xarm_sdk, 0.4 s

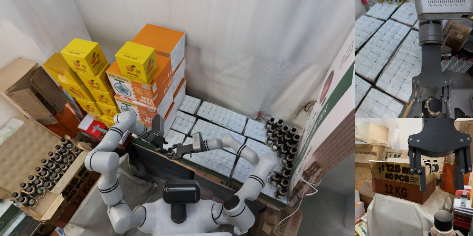R 340 34 191, 1 92 -40, 100 -1 0, 45. L 336 63 277, 0 -47 -88, -100 0 0, 46. Camera -141 -12 1303, 54 1 -84, -3 -100 -2
right.set_servo_cartesian([339.8, 33.7, 191.2, 180.0, -66.6, 89.7])
right.set_gripper_position(595)
left.set_servo_cartesian([336.4, 63.3, 276.8, -179.9, -27.9, -89.8])
left.set_gripper_position(603)

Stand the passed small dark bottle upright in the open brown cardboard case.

right.set_servo_cartesian([337.1, 36.1, 192.1, 180.8, -66.9, 89.6])
right.set_gripper_position(0)
left.set_servo_cartesian([336.9, 62.4, 275.8, -179.9, -27.9, -90.3])
left.set_gripper_position(607)
